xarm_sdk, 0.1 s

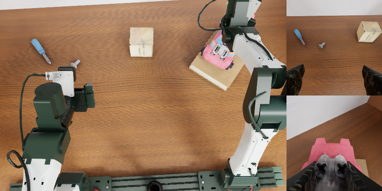R 557 -350 143, 65 -49 -57, -60 -80 1, 47. L 296 229 222, 82 -4 -58, -5 -100 0, 93. Camera 16 28 886, 33 -1 -94, -5 -100 -1
right.set_servo_cartesian([556.6, -349.6, 143.5, 179.2, -55.0, -36.0])
right.set_gripper_position(427)
left.set_servo_cartesian([295.8, 229.2, 222.0, -180.0, -54.9, -2.9])
left.set_gripper_position(843)

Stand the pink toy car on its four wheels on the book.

right.set_servo_cartesian([546.3, -357.1, 152.7, 180.3, -56.3, -38.2])
right.set_gripper_position(275)
left.set_servo_cartesian([295.8, 229.2, 221.9, -180.0, -54.9, -2.9])
left.set_gripper_position(848)
